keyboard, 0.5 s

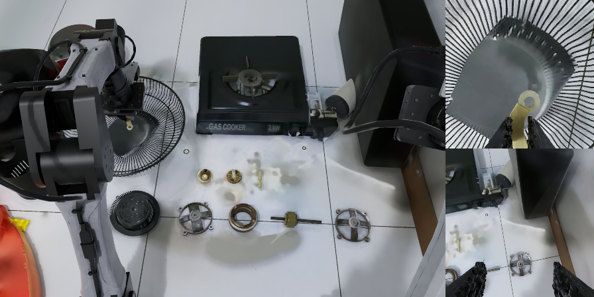R 269 403 317, 17 75 64, 97 0 -26, 52. L -218 701 561, 1 99 16, 100 -1 1, 14. Camera 779, 0 83 56, 100 0 0

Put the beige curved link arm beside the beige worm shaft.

R> x1 L> d65 r18 s22 e1 x14
